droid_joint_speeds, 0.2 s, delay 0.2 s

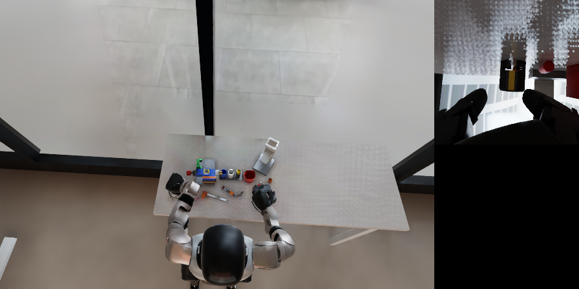R joints -18 -34 55 38 -102 43 -29, 334 -210 48, 74 -52 -43, 55 83 -6, 44, tips -13 55 130, -14 108 127, -47 42 59. L joints -40 15 -24 29 -8 80 47, 336 208 38, 19 -13 -97, 59 81 1, 37, tips 8 61 125, 9 106 132, 45 42 56. Camera -99 14 1254, 48 3 -88, 6 -100 1

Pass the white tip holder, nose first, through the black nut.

[-0.01, 0.01, 0.01, 0.01, 0.01, 0.01, 0.00, 0.46, 0.000, 0.000, 0.000, 0.000, 0.000, 0.000, 0.000, 0.000, 0.000, 0.00, 0.00, 0.00, 0.00, 0.00, 0.00, 0.00, 0.54, 0.000, 0.000, 0.000, 0.000, 0.000, 0.000, 0.000, 0.000, 0.000]
